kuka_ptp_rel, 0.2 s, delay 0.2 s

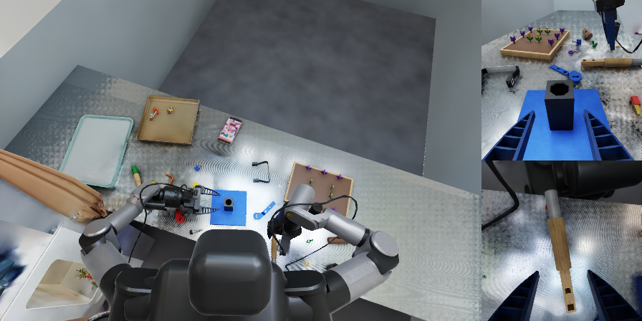R joints -38 -68 42 -125 97 -89 -20, 216 -206 73, -26 13 -96, 20 98 8, 55. L joints -42 53 -61 -71 -24 -58 28, 358 49 86, -2 -97 -26, -100 3 0, 57. Camera 30 -36 1193, 43 -1 -90, 1 -100 2

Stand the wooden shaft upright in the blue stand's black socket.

R: PTP_REL {A1 -0.21, A2 0.13, A3 0.38, A4 -0.08, A5 0.04, A6 0.09, A7 -0.01}
R: GRIP(53.7)
L: GRIP(56.7)
